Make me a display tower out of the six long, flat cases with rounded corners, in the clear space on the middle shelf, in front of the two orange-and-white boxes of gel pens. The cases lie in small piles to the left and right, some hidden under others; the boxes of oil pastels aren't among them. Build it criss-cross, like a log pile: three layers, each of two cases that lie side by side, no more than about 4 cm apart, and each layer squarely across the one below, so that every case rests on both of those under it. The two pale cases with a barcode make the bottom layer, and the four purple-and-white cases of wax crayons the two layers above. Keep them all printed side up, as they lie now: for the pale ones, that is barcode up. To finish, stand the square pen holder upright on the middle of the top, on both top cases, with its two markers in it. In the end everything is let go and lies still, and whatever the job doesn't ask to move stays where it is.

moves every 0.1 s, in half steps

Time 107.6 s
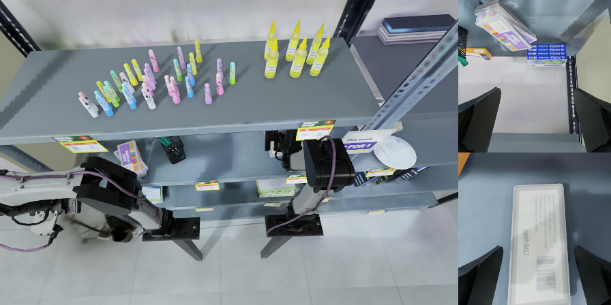C559 R554710389486544589599501515087 L375666315498589546400500495087

R500500500
hold
R498510500
R500516500
R500518500
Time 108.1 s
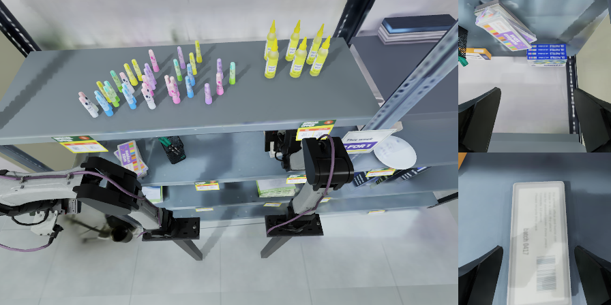C559 R554712389486545588599501515087 L375666315498589546400500495087

R500516500
R500510502
R500510504
R502510504
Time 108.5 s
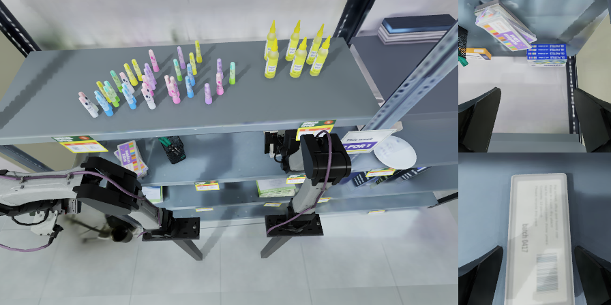C559 R554715389486545588599501515087 L375666315498589546400500495087

R502504504
hold
R500496502
hold
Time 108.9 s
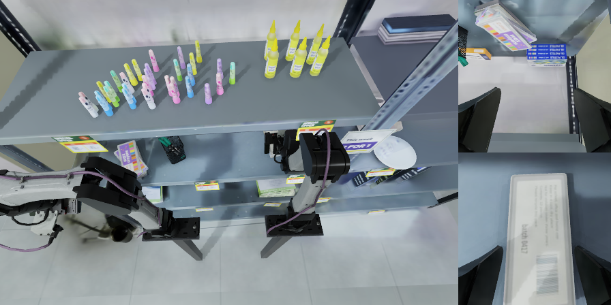C559 R554716389486544589599501515087 L375666315498589546400500495087

hold
hold
hold
R500500500500500500475
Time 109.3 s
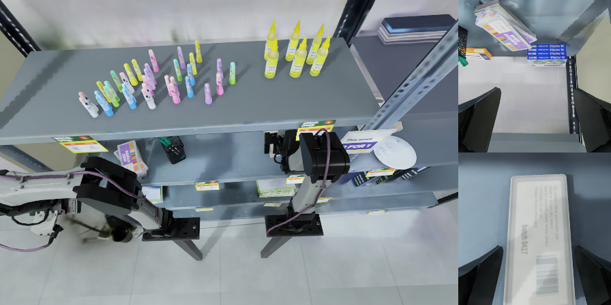C559 R554715389486544589599501515082 L375666315498589546400500495087

R500500500500500500475
R500500500500500500484
R500502500500500500486
R500500500500500500486
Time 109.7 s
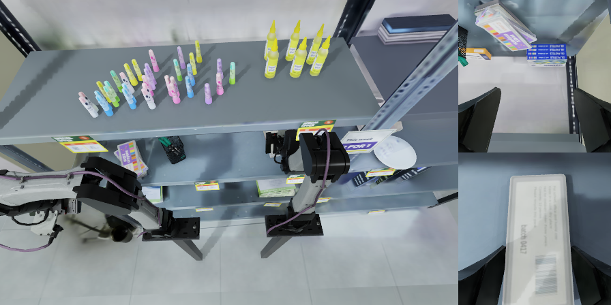C559 R554715389486544589599501515076 L375666315498589546400500495087

R500500500500500500486
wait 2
R500484500
R500468500
R493446493498498500490
R485426488500496500490
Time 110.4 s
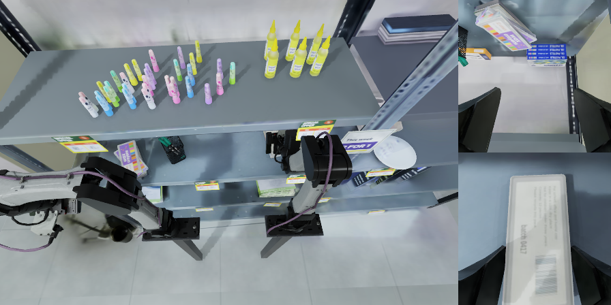C559 R554713387486545588599501515077 L375666315498589546400500495087

R459426484504488500490
R434440479504480500490
R424462477500478500490
R422478472500478500490
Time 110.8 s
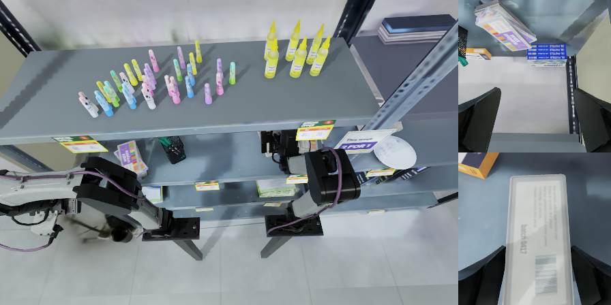C559 R545706384477544587597501525077 L375666315498589546400500495087

R422484472502478500490
R426486473504480500490
R427488469504480500490
R427484469504480500490
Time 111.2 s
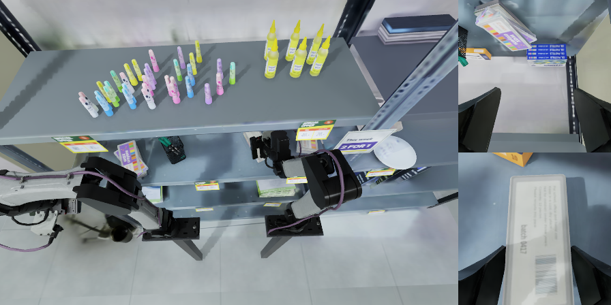C559 R532708378466546582592501538077 L375666315498589546400500495087

R430480471504482500490
R428476471506480503490
R427476469506480503490
R430476471506480503490
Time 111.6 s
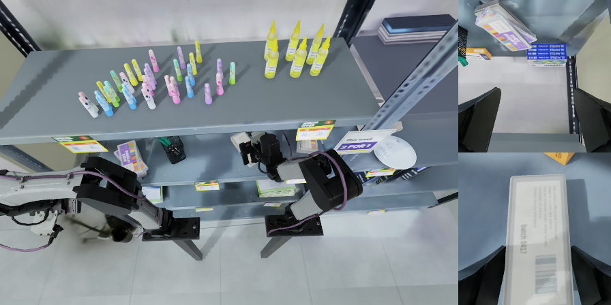C559 R520708372455546576586501551077 L375666315498589546400500495087

R427474469506480503490
R426472471506480503490
R428470473506480505490
R424464477509482507490
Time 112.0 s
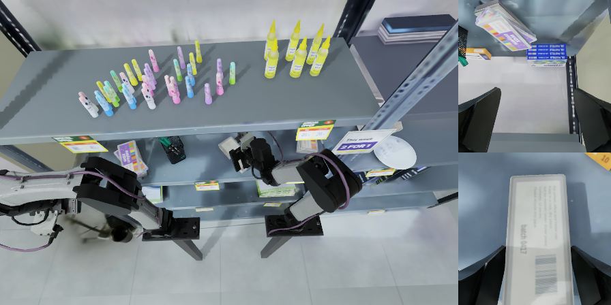C559 R509708365445547569578501562077 L375666315498589546400500495087

R423458484511484509490
R423454490513484509490
R441454504513490509490
R451462511511494509490
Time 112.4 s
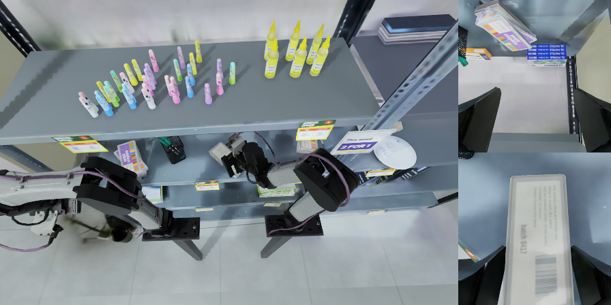C559 R501709360439547563572501569077 L375666315498589546400500495087

R459470512511496509490
R459476510509496509490
R459474512509498509490
R462468514511498509490
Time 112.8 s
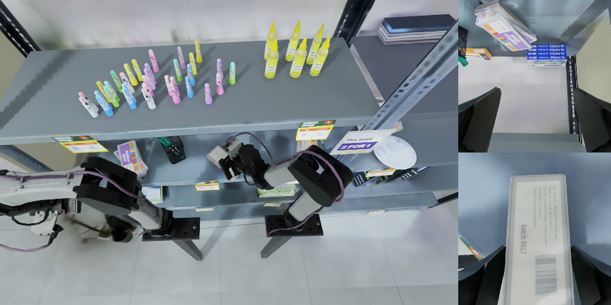C559 R498712358437550560570501572077 L375666315498589546400500495087

R462466516511498511490
R464464519513498511490
R462466516511498511490
R462466514511498511490
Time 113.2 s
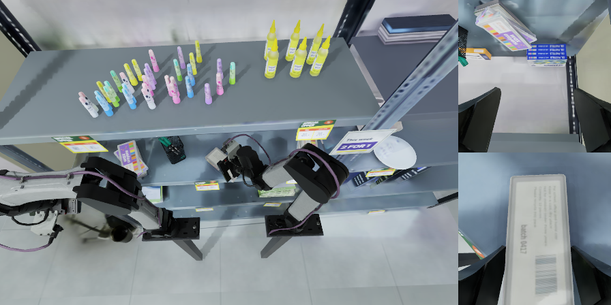C559 R497714357436550559568501573077 L375666315498589546400500495087

R466464517511500511490
R470462521511500511490
R474460522511502511490
R474460522511502509490
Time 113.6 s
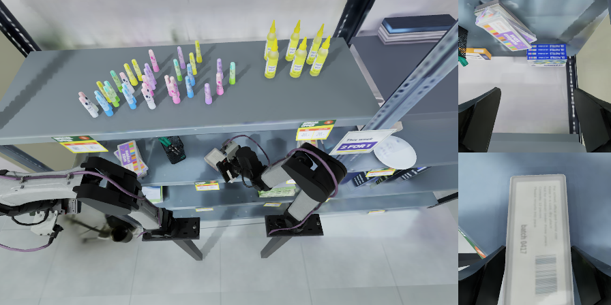C559 R496714356436550559568501573077 L375666315498589546400500495087

R474460522511502509490
R474460522511502509490
R478466518509502509490
R489476513505502507490
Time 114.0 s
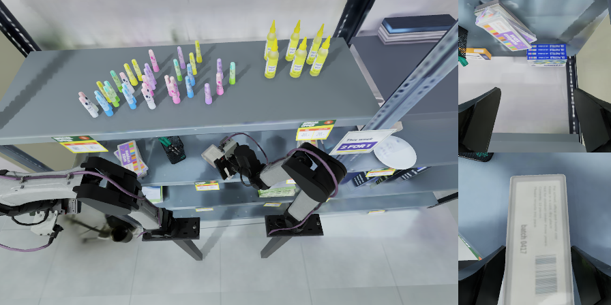C559 R493710358435546561568501573077 L375666315498589546400500495087

R495488506
R498492502
R498494502
R498494502
R498494500
R500496500
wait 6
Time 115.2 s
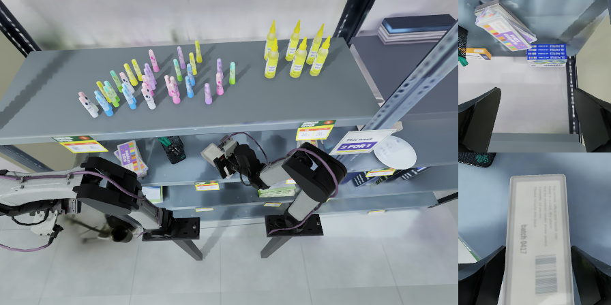C559 R493709359435545561569501573077 L375666315498589546400500495087

hold
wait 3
R500512500
R500520500
R500528500
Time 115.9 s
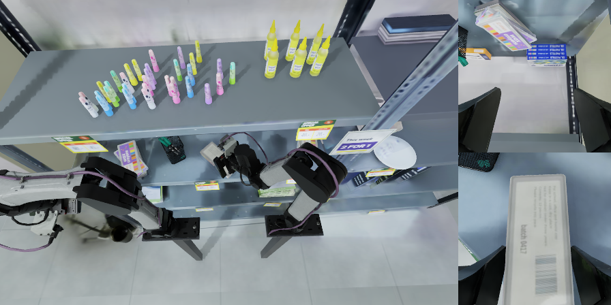C559 R492708360434542562569501573077 L375666315498589546400500495087

R502538498
R507542495
R507540493
R509542491
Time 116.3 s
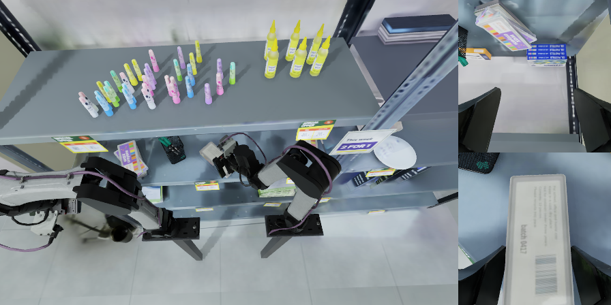C559 R491710361434541562569501573077 L375666315498589546400500495087

R511548489496498496490
R513548487495498493490
R513542485495498493490
R513534487495498493490
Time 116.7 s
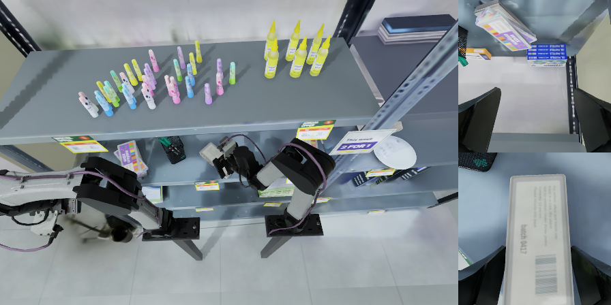C559 R491711361433540563569501573077 L375666315498589546400500495087

R513534487495498493490
R515536487493500491490
R517538488493500491490
R515534487495500491490
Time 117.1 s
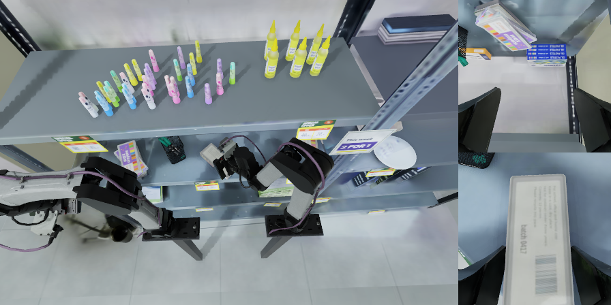C559 R492714360434542562569501573077 L375666315498589546400500495087

R511524491497500494490
R504508496
hold
hold
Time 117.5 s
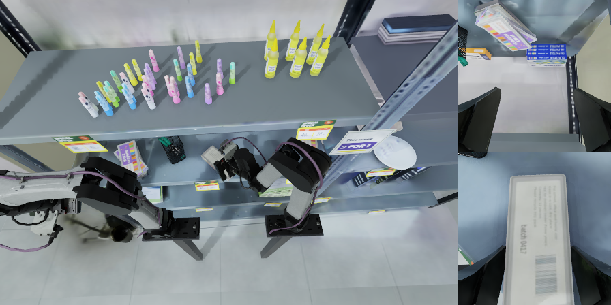C559 R493715359435544562569501573077 L375666315498589546400500495087

R500502498500498500514
R500502498500498500511
R500502500500498500509
R504506498
